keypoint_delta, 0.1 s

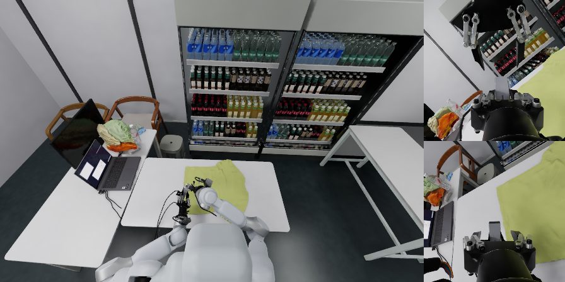R -119 1058 560, -44 74 50, 82 56 -10, 74. L -155 1112 566, -1 8 100, 78 62 -4, 35. Camera 1272, 2 73 68, 100 -3 0

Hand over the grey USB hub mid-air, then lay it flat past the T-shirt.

R498500501504502499496498499 L502500502475477501529520498
